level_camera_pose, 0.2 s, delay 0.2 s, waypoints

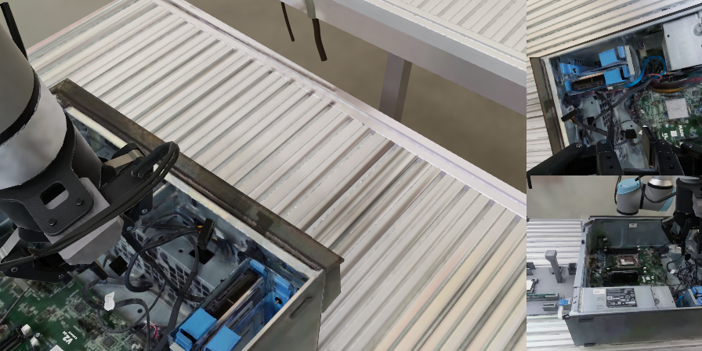R -129 489 356, 19 96 19, -77 27 -58, 30. Camera 729, 0 74 67, 100 0 0
R468622339519596519423527442030

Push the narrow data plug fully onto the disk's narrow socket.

R466623339520596521427529438030
